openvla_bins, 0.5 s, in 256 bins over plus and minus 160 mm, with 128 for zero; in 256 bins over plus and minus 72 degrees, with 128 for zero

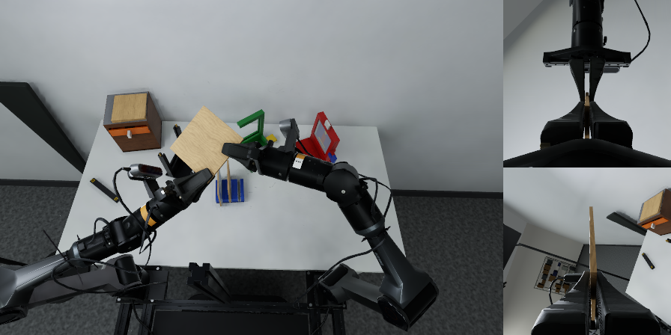R -43 -36 569, -92 -27 28, 26 12 96, 5. L -92 16 576, 81 -57 -15, 26 12 96, 5. Camera 1001, 1 -47 -88

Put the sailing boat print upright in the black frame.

129 128 127 128 128 128 0 109 142 133 128 128 128 67
